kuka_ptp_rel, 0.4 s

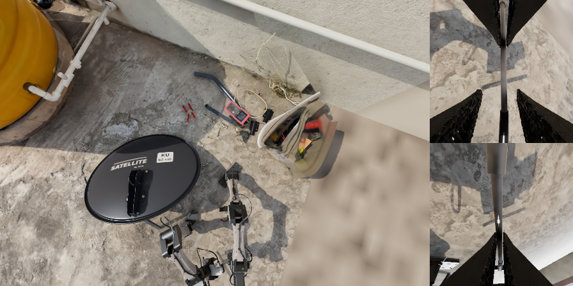R joints 133 129 123 -63 6 -105, -349 162 127, -16 33 -93, -81 50 32, 12. L joints 161 74 49 -42 -32 -77, -297 239 122, -50 -38 -78, -82 50 28, 57. Camera 95 -166 1301, 12 -12 -99, -74 -68 0

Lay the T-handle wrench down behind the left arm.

R: PTP_REL {A1 0.12, A2 0.20, A3 -0.03, A4 0.03, A5 0.03, A6 0.07}
R: GRIP(0.0)
L: PTP_REL {A1 -0.08, A2 -0.05, A3 -0.05, A4 -0.02, A5 0.01, A6 -0.12}
L: GRIP(56.1)
